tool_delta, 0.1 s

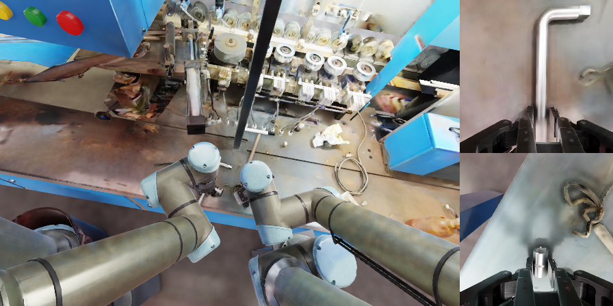R 205 746 216, 31 94 15, -45 0 89, 23. L -18 755 212, 0 100 0, 93 0 -37, 25. Camera 768, 9 89 45, 99 -10 0

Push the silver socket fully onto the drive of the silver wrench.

R500500500500500500477 L500500500500500500475
